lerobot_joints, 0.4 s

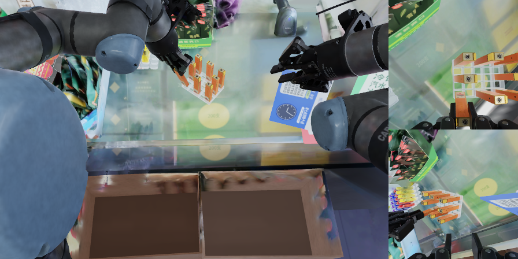R joints -79 -89 -132 -20 118 50, 485 -213 191, 34 55 -77, -39 -66 -64, 28. L joints -98 -114 -102 -47 75 30, 582 13 86, 7 -27 -96, -64 -75 17, 18. Camera 71 -7 753, 45 -2 -89, -3 -100 1
{"right_j1.pos": -78.6, "right_j2.pos": -88.9, "right_j3.pos": -131.9, "right_j4.pos": -19.6, "right_j5.pos": 118.2, "right_j6.pos": 49.8, "right_grip.pos": 32, "left_j1.pos": -98.4, "left_j2.pos": -114.0, "left_j3.pos": -102.3, "left_j4.pos": -47.0, "left_j5.pos": 75.2, "left_j6.pos": 29.6, "left_grip.pos": 20}

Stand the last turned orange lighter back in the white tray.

{"right_j1.pos": -78.6, "right_j2.pos": -88.9, "right_j3.pos": -131.9, "right_j4.pos": -19.6, "right_j5.pos": 118.2, "right_j6.pos": 49.8, "right_grip.pos": 33, "left_j1.pos": -100.9, "left_j2.pos": -115.7, "left_j3.pos": -98.8, "left_j4.pos": -50.6, "left_j5.pos": 80.2, "left_j6.pos": 27.7, "left_grip.pos": 0}
